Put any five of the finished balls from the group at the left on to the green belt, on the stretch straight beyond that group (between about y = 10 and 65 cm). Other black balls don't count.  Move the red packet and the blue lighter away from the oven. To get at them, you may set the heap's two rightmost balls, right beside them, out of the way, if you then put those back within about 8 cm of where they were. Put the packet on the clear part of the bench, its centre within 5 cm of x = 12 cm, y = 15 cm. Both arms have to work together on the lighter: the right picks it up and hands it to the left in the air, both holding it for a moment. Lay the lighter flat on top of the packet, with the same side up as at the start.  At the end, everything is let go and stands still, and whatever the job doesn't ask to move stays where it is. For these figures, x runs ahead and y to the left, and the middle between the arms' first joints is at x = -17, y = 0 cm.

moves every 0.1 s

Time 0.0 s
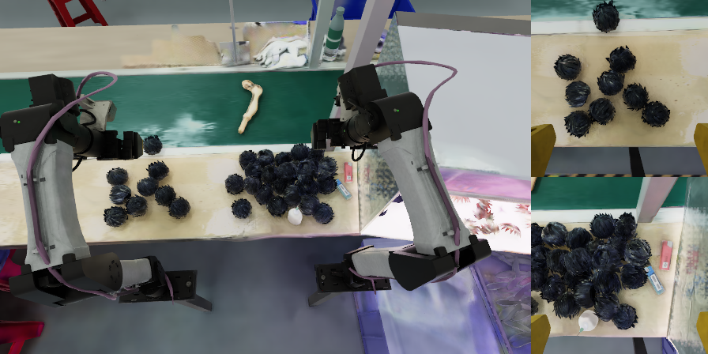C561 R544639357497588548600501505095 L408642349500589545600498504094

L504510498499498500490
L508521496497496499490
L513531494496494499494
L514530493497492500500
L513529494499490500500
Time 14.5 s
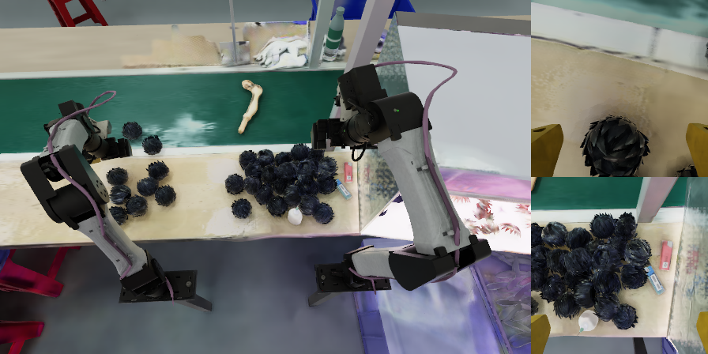C561 R544639357497588548600501505095 L372698379493596527597499525084

L506493468496503497500
L505492469496502498500
L504492476497502498500
L505492479498501498500
L505493480498501498500
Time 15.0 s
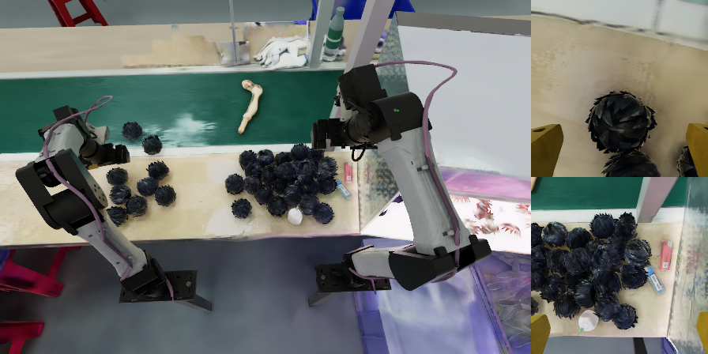C561 R544639357497588548600501505095 L372697373495597524597499523084

L506493479497501498500
L505492479498501498500
L505492479498501498500
L505493479498500498500
L505493482
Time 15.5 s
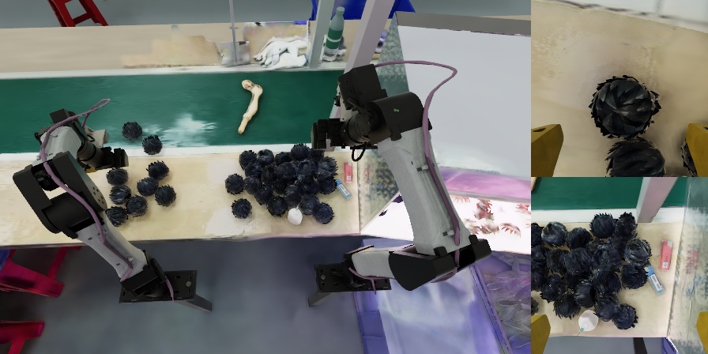C561 R544639357497588548600501505095 L372697369496597523598499522084

L506494485
L506494487
L506494488
L505494488
L505494488
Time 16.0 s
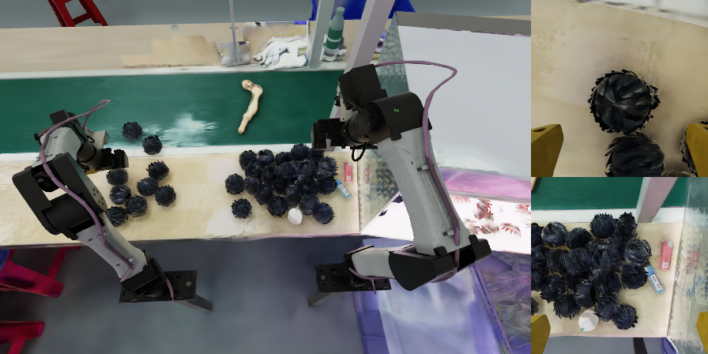C561 R544639357497588548600501505095 L373696368496597522598499522084

L504494490
L503496494
L502500497
L502502499
hold
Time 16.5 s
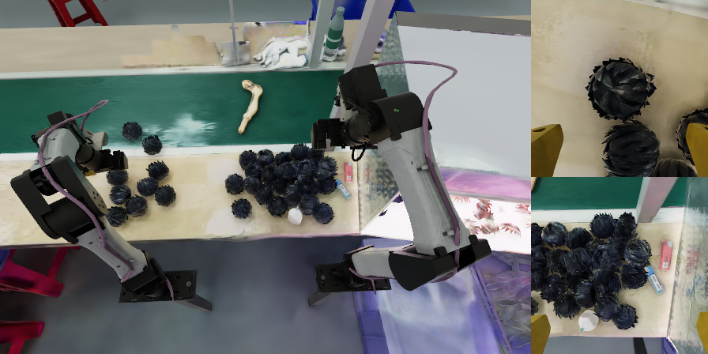C561 R544639357497588548600501505095 L374695366497598522598498522084

hold
hold
L498503502500504500500
L497506502500508500500
L495514504500513500500
L493522506499517500500
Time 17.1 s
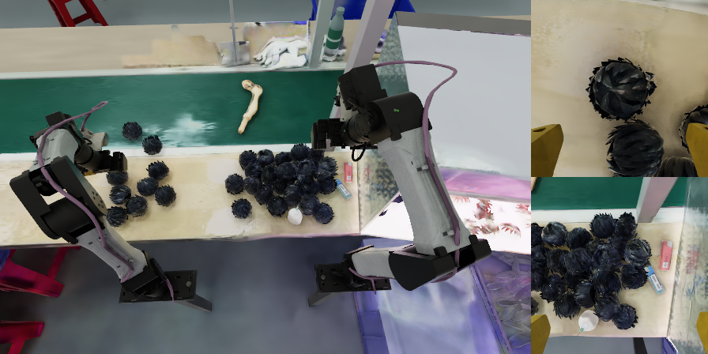C561 R544639357497588548600501505095 L373695366499597523599498515084

L495534508499514500500
L496542510499510500500
L498544511500506500500
L498544512501503500500
L498539512
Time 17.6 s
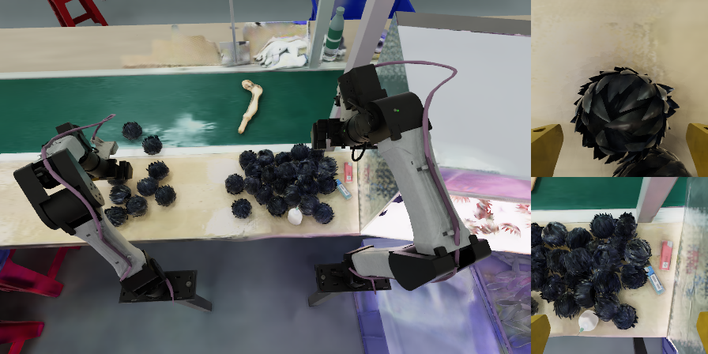C561 R544639357497588548600501505095 L373709367502598520600497506084

L498534511
L498523510
L499515509
L500510507501501501461
L501509505500501500461
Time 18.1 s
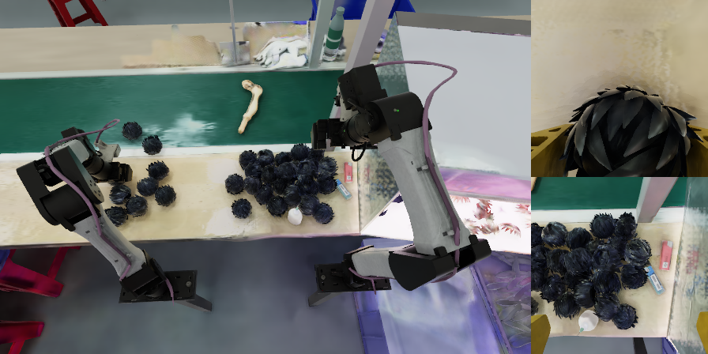C561 R544639357497588548600501505095 L371714369501597523600498506064

L501510503499501500480
L501509502499501499484
L501509502499501499484
L501509502499501499484
L499492507
L496476511500501499490
L491468521503501500490
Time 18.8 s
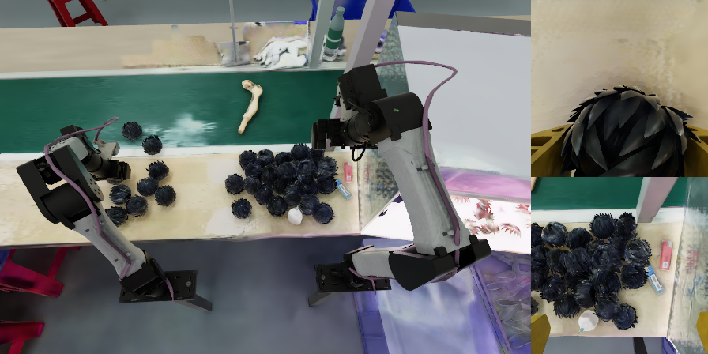C561 R544639357497588548600501505095 L370712371501597523600498505062

L488461528506500500490
L485471533509500500490
L485483533509500499490
L485493533509500498490
L484494536511500498490
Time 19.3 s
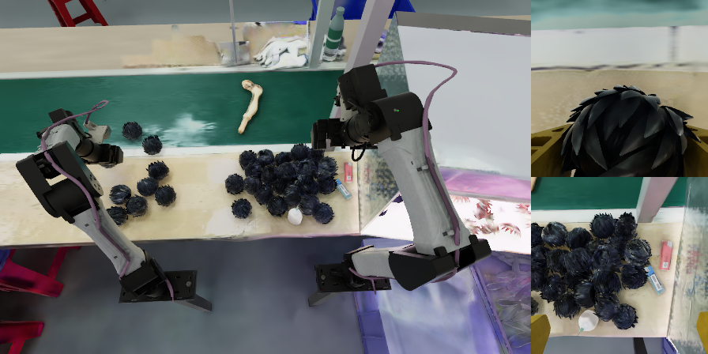C561 R544639357497588548600501505095 L365705384501595532600498504062

L480491540513500499490
L477487542515499501490
L475486544516499501490
L475486544516499501490
L475486544516499501490
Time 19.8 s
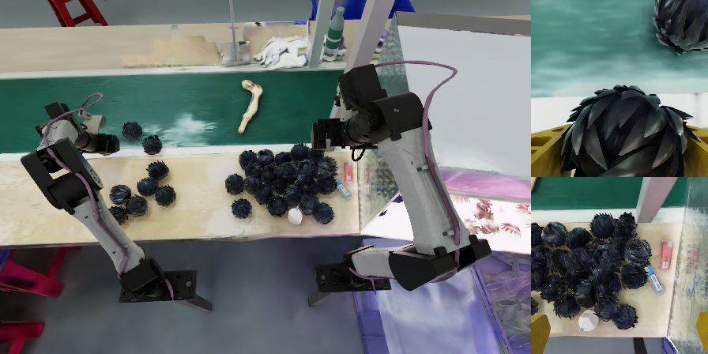C561 R544639357497588548600501505095 L357706398501590545600497503062

L475486543516499501490
L475486543516498500490
L474485543516498500490
L475491542515498500490
L477496537513499500490
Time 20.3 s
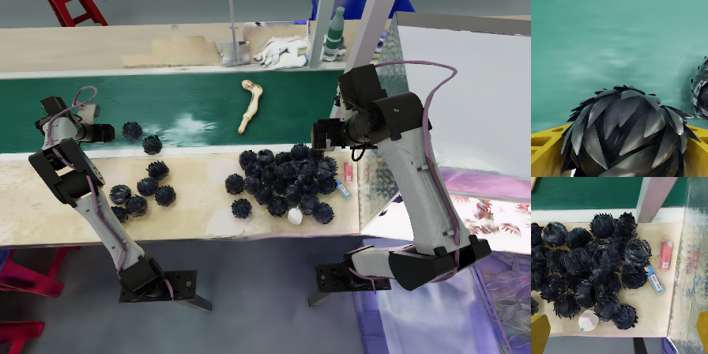C561 R544639357497588548600501505095 L349707413501582557600497503062

L483496527510499500490
L487500520507499500490
L489499516506499501490
L488498516506499501490
L489498514506499501490
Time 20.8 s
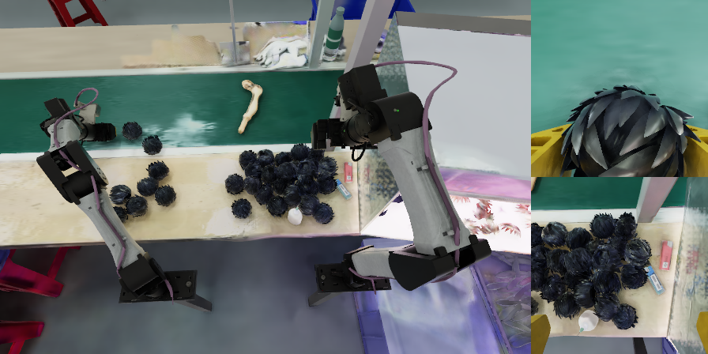C561 R544639357497588548600501505095 L347712418501580560600497503062

L491496512505499501490
L492497509505499501490
L493500507504499501490
L494503506503498500490
L495506504
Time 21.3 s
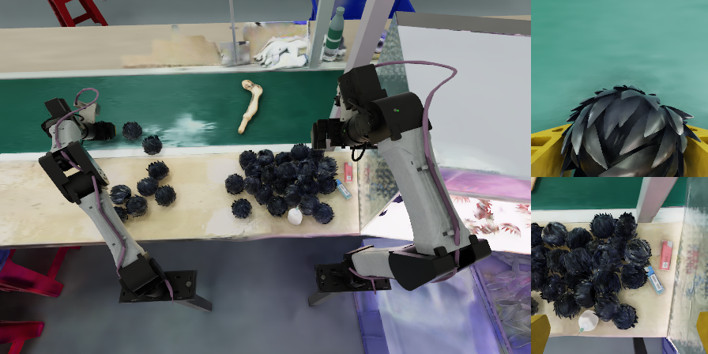C561 R544639357497588548600501505095 L345713421500578562600498502062

L495507503
L496507502501499500523
L496507501501499499523
L497507500500499499517
L497503501
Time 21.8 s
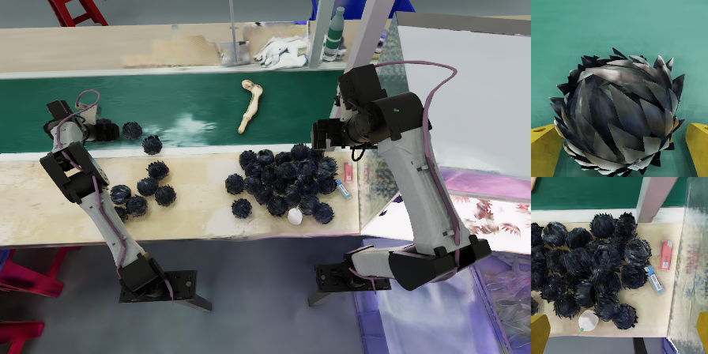C561 R544639357497588548600501505095 L345715421501578562600497503083

L496499501
L496497501
L496497501
L497497501
L498498501
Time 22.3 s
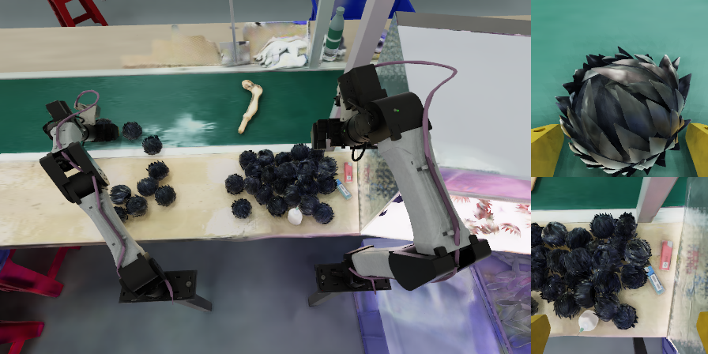C561 R544639357497588548600501505095 L344715421500578563600497503083

L499498502
L500498501
L500498501
L500498501
L500498501
L500498501
L500498501
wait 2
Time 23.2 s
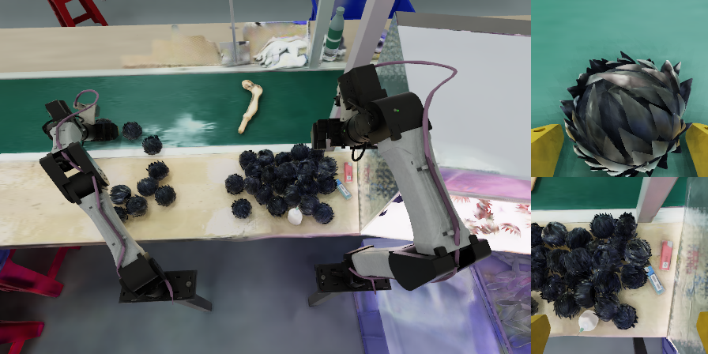C561 R544639357497588548600501505095 L344715421500577563600497503083

hold
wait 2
L501488499
L501476498
L503456497
L505439495
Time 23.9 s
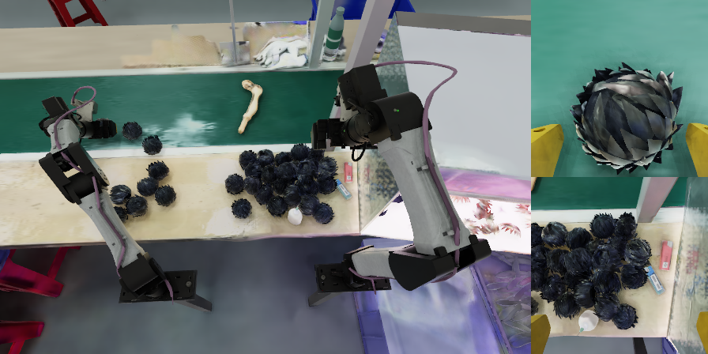C561 R544639357497588548600501505095 L344710422500578563600497503083

L516439489498499500500
L527444484496499500500
L537459480494498500500
L542473481493498501500
L544486482492498501500
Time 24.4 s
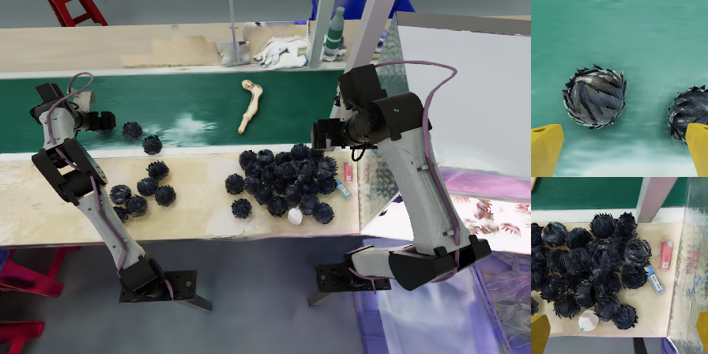C561 R544639357497588548600501505095 L354697416502581559600495504083

L541492483493497502500
L536490483494496503500
L533486483495495504500
L532481485496495504500
L533481485497496504500
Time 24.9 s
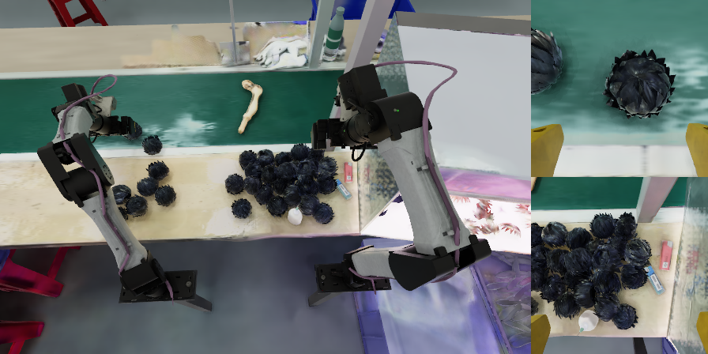C561 R544639357497588548600501505095 L369699411502587550600494506083

L534484483496496504500
L535487481495496504500
L535488481495495504500
L533489481495495504500
L522488485497496503500
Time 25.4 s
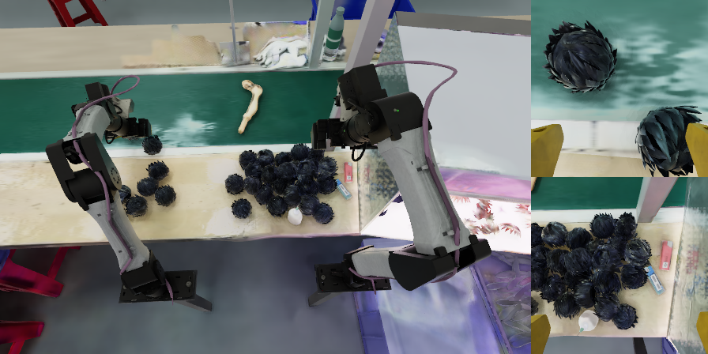C561 R544639357497588548600501505095 L385698406501590543600495508083

L518489485497496503500
L516490485497496503500
L516491483496496503500
L515490484496497503500
L512490487497498503500
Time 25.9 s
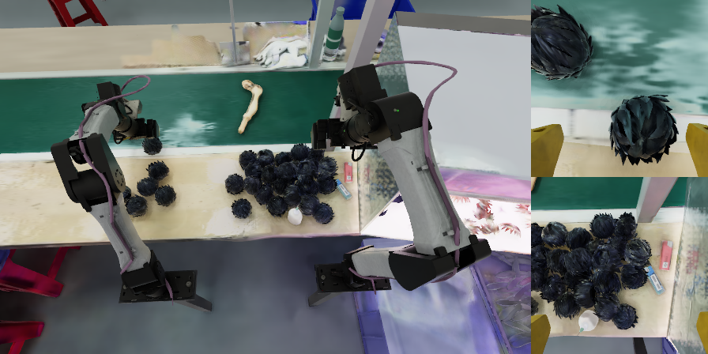C561 R544639357497588548600501505095 L392698404499592540599496511083

L509490486498498503500
L507491486498498503500
L509491486498498503500
L510490487498498503500
L511490487498498503500
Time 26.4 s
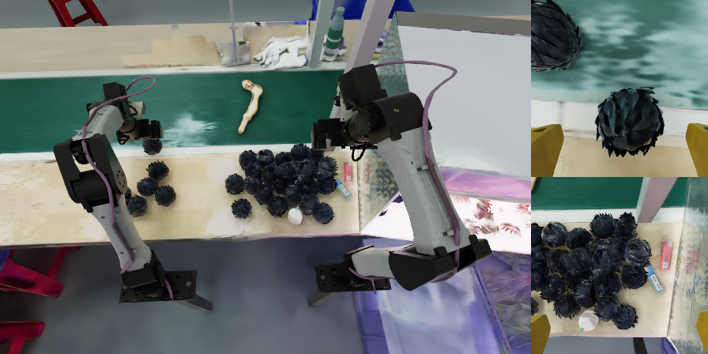C561 R544639357497588548600501505095 L395698402499592538599496512083

L509490487498499502500
L505490488498499502500
L502490489499499503500
L501490489499499503500
L501490490499499503500
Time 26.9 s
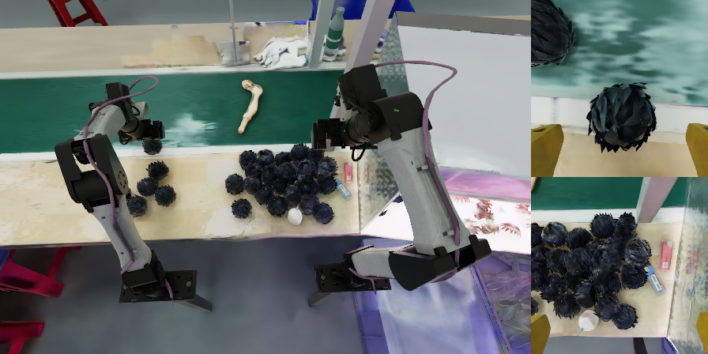C561 R544639357497588548600501505095 L396698401499593537599496513083

L501490490499499503500
L501491492
L501495495
L500500497
L500503498
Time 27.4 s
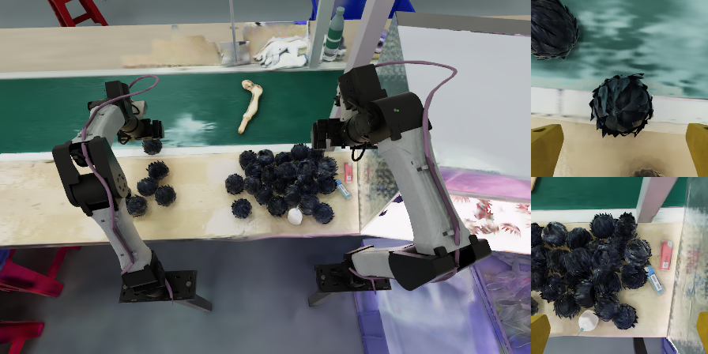C561 R544639357497588548600501505095 L397695400497593537599498513083

L500503499
L500502500
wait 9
L499512502
L499523504
L498535505
L498544506
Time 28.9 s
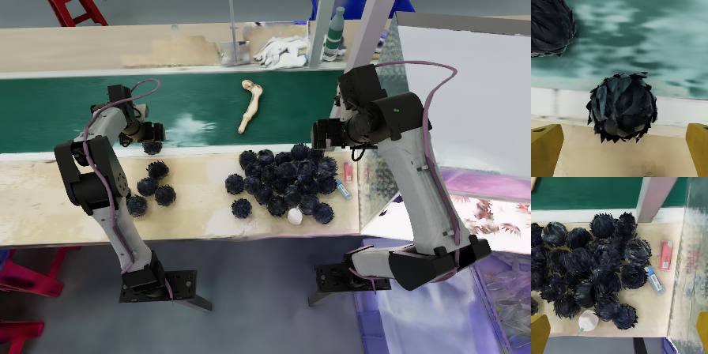C561 R544639357497588548600501505095 L397700399497593536599499513083

L498546508
L497544510
L497536510
L498531510503500500500
L498520508
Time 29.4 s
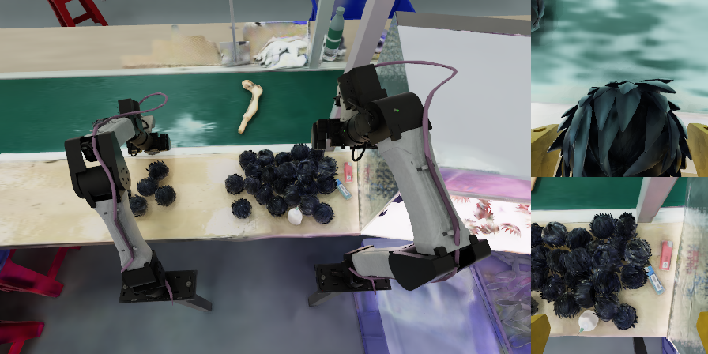C561 R544639357497588548600501505095 L396714400497594535599498513083

L498512506
L499507504502500500462
L499506502501500500462
L500507500500500500480
L499507500500500500484
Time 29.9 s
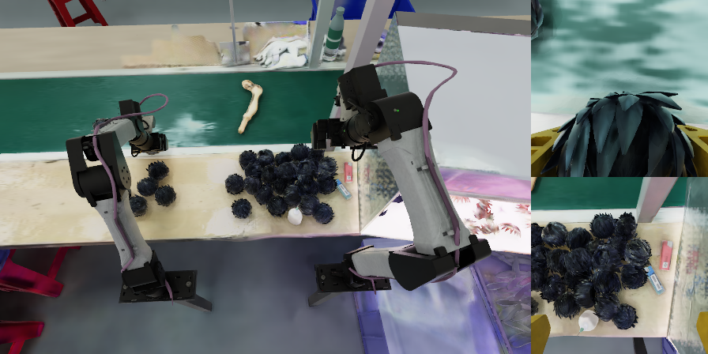C561 R544639357497588548600501505095 L396715402496593537599499513062

L500506500500500500484
L500506499499500500484
L500491503499499500490
L500476508
L500467515501492500490
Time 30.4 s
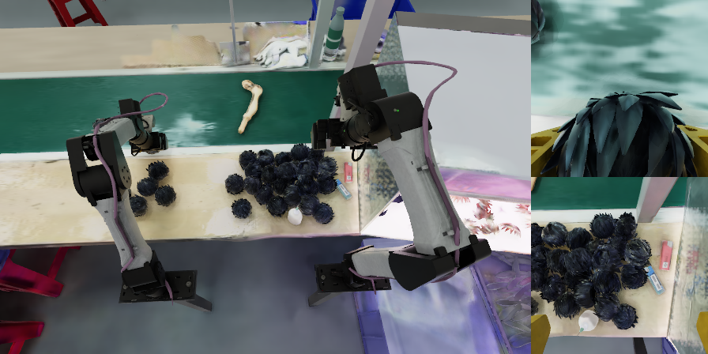C561 R544639357497588548600501505095 L396714403496593537599498514062

L499459523504486501490
L500465522505480502490
L500475519505477502490
L498487514504474502490
L496491512504473503490
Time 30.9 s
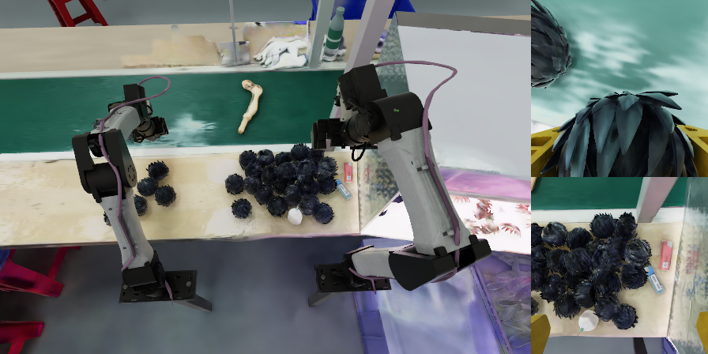C561 R544639357497588548600501505095 L397706411486591540593499536062

L494491515506472504490
L493488517507472504490
L493492521508474504490
L493497523507476504490
L493497517505482503490
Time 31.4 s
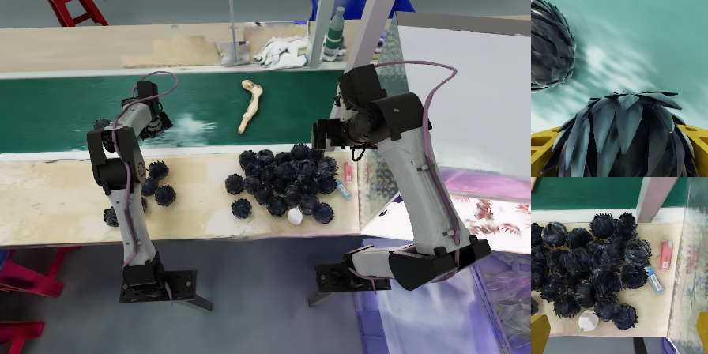C561 R544639357497588548600501505095 L396709418472588538580499561062

L494500512504488503490
L494499508503493503490
L495498510503495503490
L496497513503497503490
L497494513504498502490
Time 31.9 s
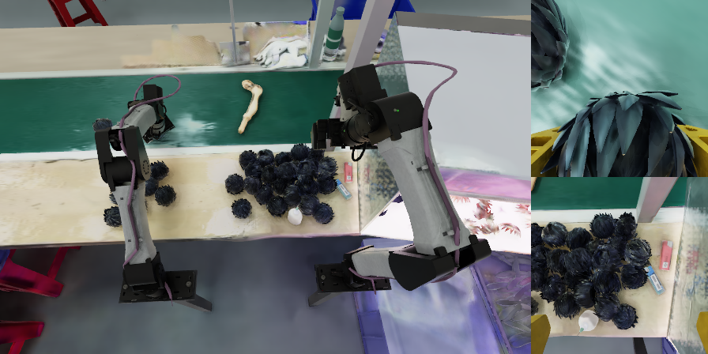C561 R544639357497588548600501505095 L395715419469588535575500566062

L498492511504498502490
L498492509504499502490
L498495509504499502490
L498498508503499502490
L498499506502499502490
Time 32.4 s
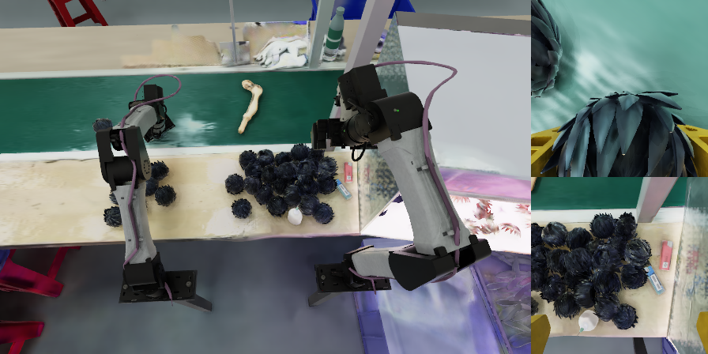C561 R544639357497588548600501505095 L395716421468587537574499567062

L499499504501499502523
L499499503501499502523
L499498502500499502518
L499495502
L499493502
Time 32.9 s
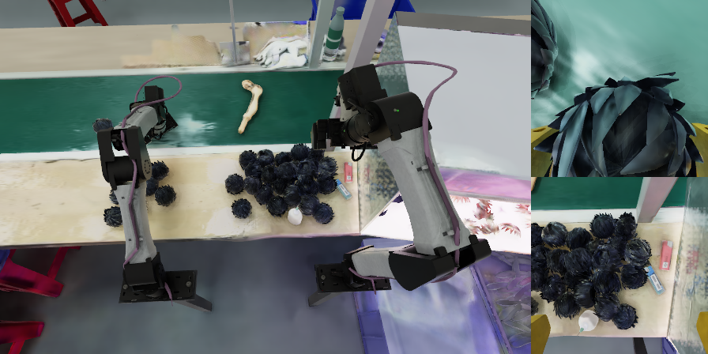C561 R544639357497588548600501505095 L395717421468587537574499567084

L499493503
L499493503
L499494502
L499498500
hold
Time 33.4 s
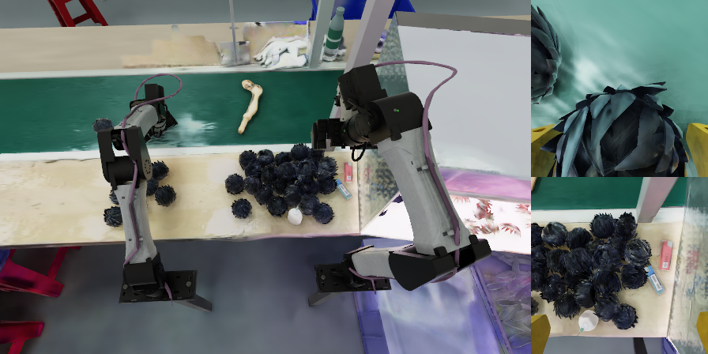C561 R544639357497588548600501505095 L395715422466586538574500567084

hold
hold
hold
hold
L500487500
L501474499
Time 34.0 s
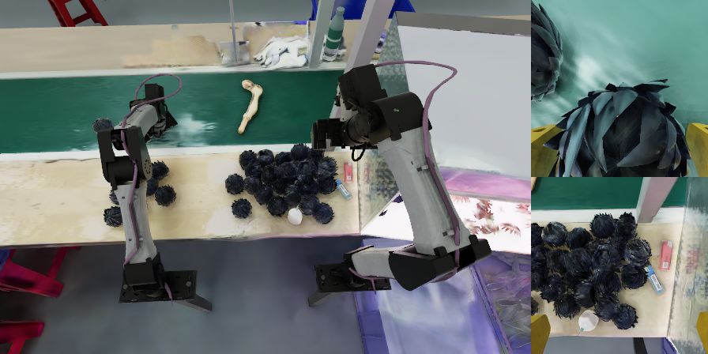C561 R544639357497588548600501505095 L395715422466587537574500567084

L503455494
L505440488500499499500
L508442476500497498500
L511445468501496497500
L513460460500495496500
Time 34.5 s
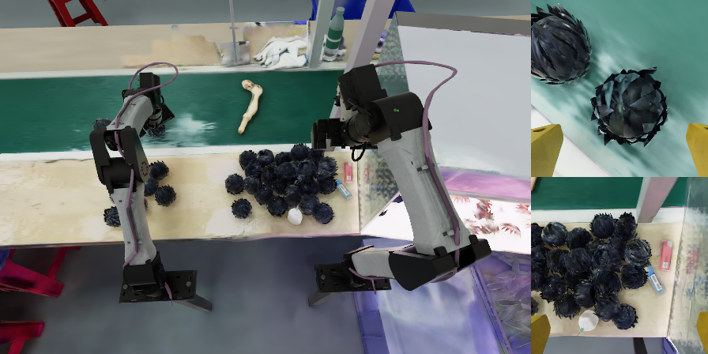C561 R544639357497588548600501505095 L397700416467588535572500569084

L514479454498494496500
L514491453497494495500
L514494453497493495500
L513490456499493495500
L514486458500493495500
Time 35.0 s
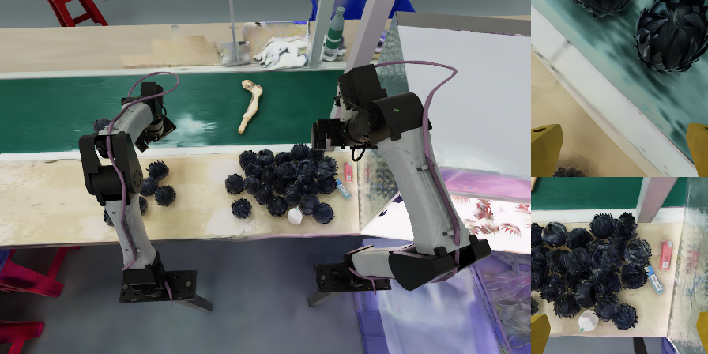C561 R544639357497588548600501505095 L402700399468591526567502575084

L514485458500493495500
L515487457500493494500
L515490455499493494500
L516492454498494494500
L516493454498494493500
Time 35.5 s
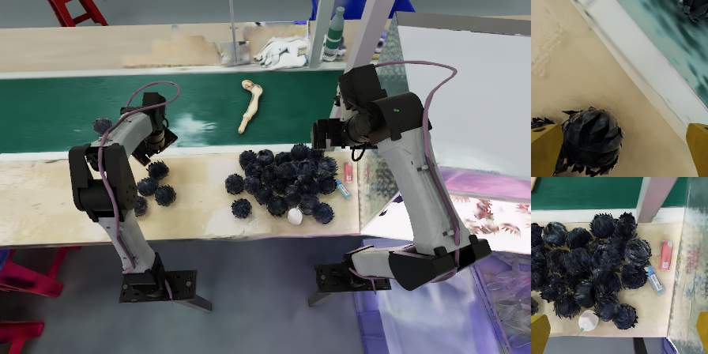C561 R544639357497588548600501505095 L407697383470593522560501580084

L516494453498494493500
L516494452498493493500
L516494452498493493500
L516495452497493493500
L515496453497493494500
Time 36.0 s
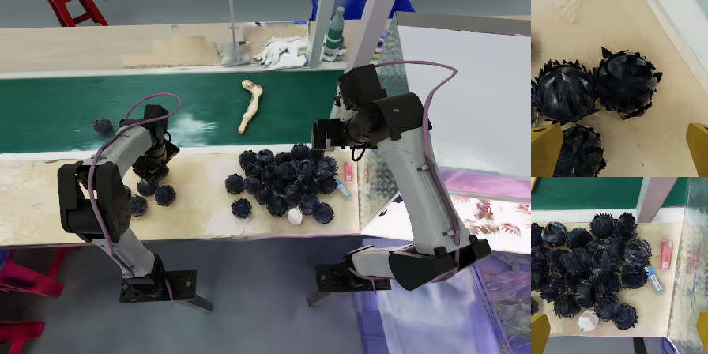C561 R544639357497588548600501505095 L413695368474595518554499584084

L512498464497495495500
L511499467497495495500
L509499469497496495500
L509499468497496495500
L508498470497497496500
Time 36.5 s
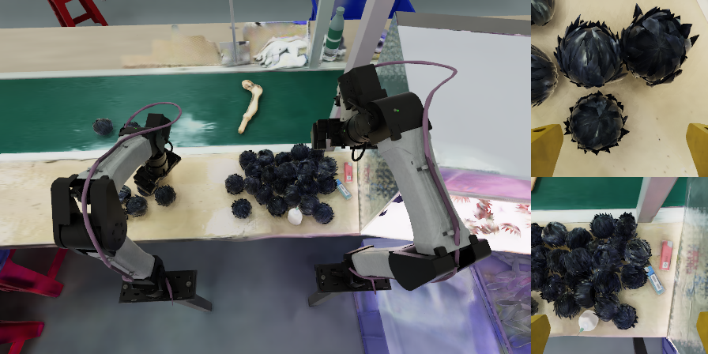C561 R544639357497588548600501505095 L416695359476596515549499587084

L507498477498498496500
L506500479497498497500
L506500480497498497500
L506500479497498497500
L505500478498498497500
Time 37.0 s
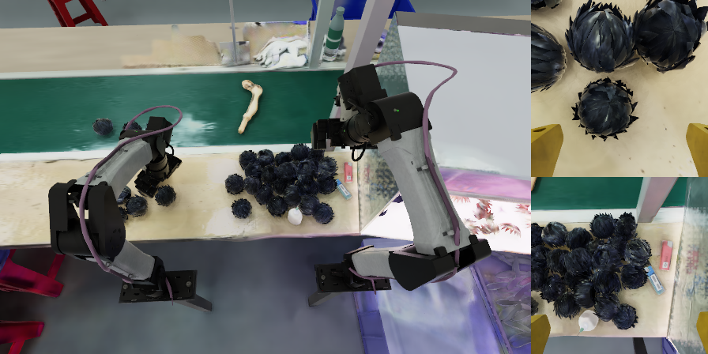C561 R544639357497588548600501505095 L418695355477597513547499588084

L505500478498499497500
L505500478498499497500
L505500482498499497500
L504500485498499497500
L503500487498500497500
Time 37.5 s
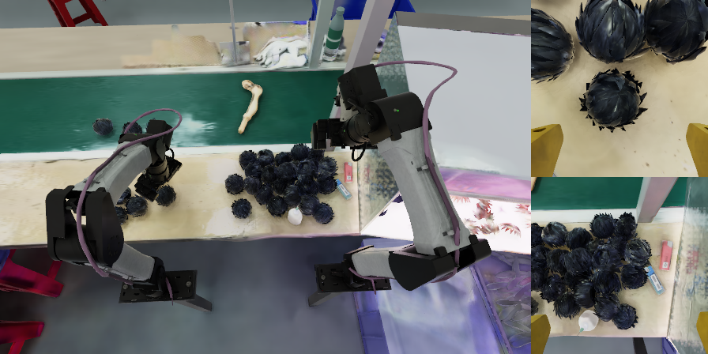C561 R544639357497588548600501505095 L419695353478597512546499589084

L503500487498500498500
L502500488
L502500488
L502500490
L501500493
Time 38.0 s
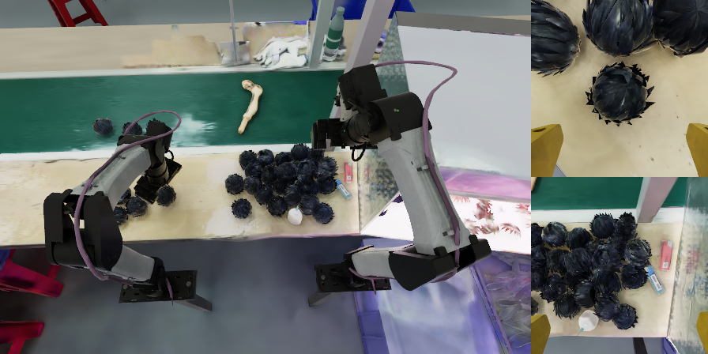C561 R544639357497588548600501505095 L419694351479597512546499589084

L501501496
hold
hold
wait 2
L498510502500498500500
L495520503500496500500
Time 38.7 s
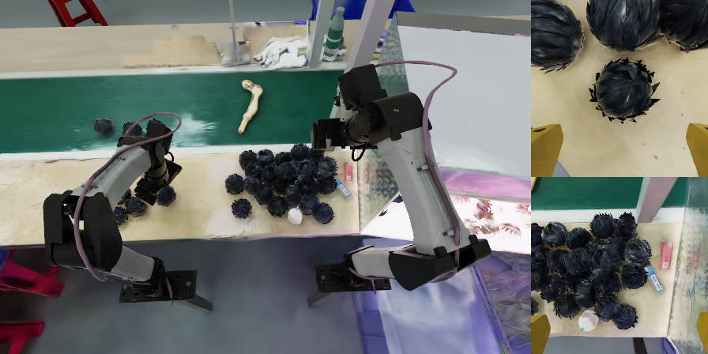C561 R544639357497588548600501505095 L419696349480597510546500589084

L493531505501494500500
L492538508501493500500
L491541510501493500500
L490540512503494500500
L492534513504496500500
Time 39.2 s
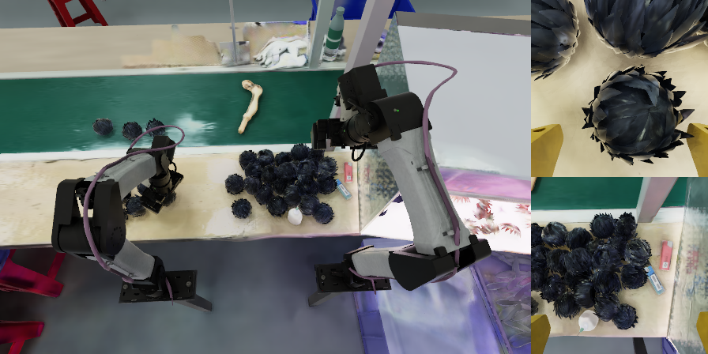C561 R544639357497588548600501505095 L418709348479598507540502591084

L493529512504498500500
L495518512504498500500
L496511510503499500500
L496506508502499500461
L496505505501499500461
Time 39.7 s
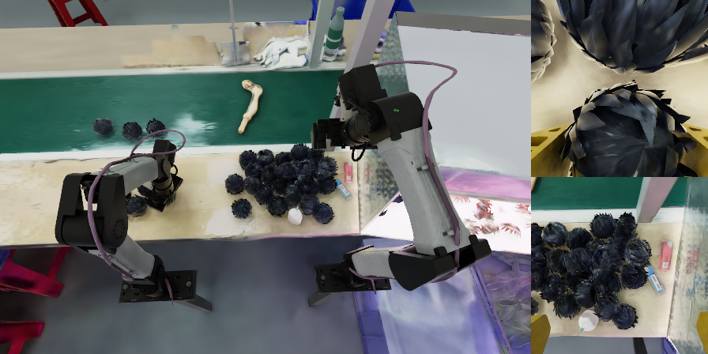C561 R544639357497588548600501505095 L417714350480597510540499592064

L496506503499499500479
L496506502499499500485
L497505501499499501485
L497505501499499501485
L497487501
L497469500
L498448508500501501490
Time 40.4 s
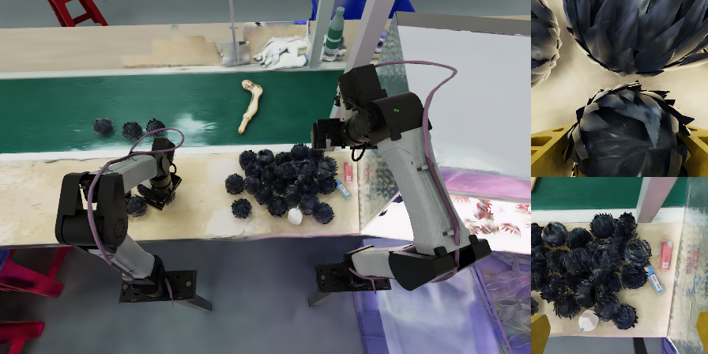C561 R544639357497588548600501505095 L416711351480598508539500592062

L500432516502503502490
L501439525503506503490
L502454526502509504490
L502475526500511506490
L502488530499512507490
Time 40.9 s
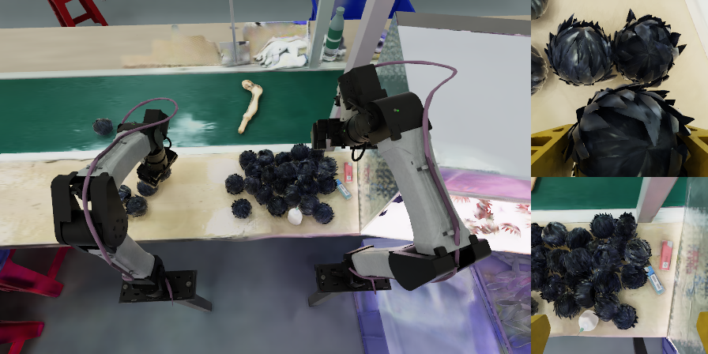C561 R544639357497588548600501505095 L416694363479597515544495590062

L504494536500513507490
L505492541503514507490
L504490544505514507490
L504489546506514508490
L504490548507514508490
